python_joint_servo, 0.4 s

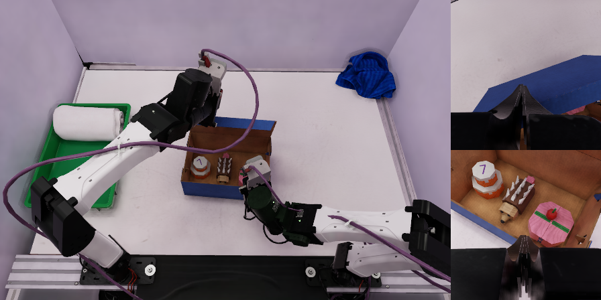R joints 70 70 30 10 40 18, 210 -41 118, 84 40 -37, 43 -90 2, 0. L joints -42 87 85 -30 -14 -8, 358 47 269, 79 -36 -50, -42 -91 -1, 0. Camera -178 9 943, 52 1 -85, 1 -100 0
right.servo_j([1.217, 1.213, 0.524, 0.178, 0.705, 0.317])
right.gripper.move(0.000)
left.servo_j([-0.725, 1.522, 1.487, -0.518, -0.238, -0.141])
left.gripper.move(0.000)

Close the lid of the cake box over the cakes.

right.servo_j([1.220, 1.228, 0.509, 0.219, 0.732, 0.333])
left.servo_j([-0.865, 1.332, 1.111, -0.400, -0.356, -0.249])
